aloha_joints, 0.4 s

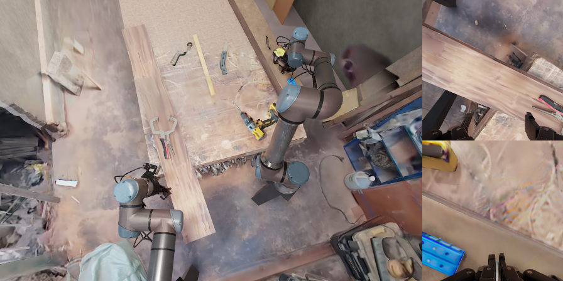R joints 31 -64 87 -113 -90 34, 449 -904 138, 0 0 -100, 100 -4 0, 7. L joints 43 -92 105 -117 -103 42, 414 81 294, 1 -34 -94, 100 0 0, 67. Camera 124 68 1397, 24 -25 -94, -71 -70 0
[0.746, -1.607, 1.825, -2.045, -1.792, 0.727, 0.76, 0.538, -1.112, 1.521, -1.974, -1.562, 0.597, 0.08]

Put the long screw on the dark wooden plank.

[0.746, -1.607, 1.825, -2.045, -1.792, 0.727, 0.76, 0.523, -1.072, 1.537, -2.030, -1.563, 0.582, 0.02]
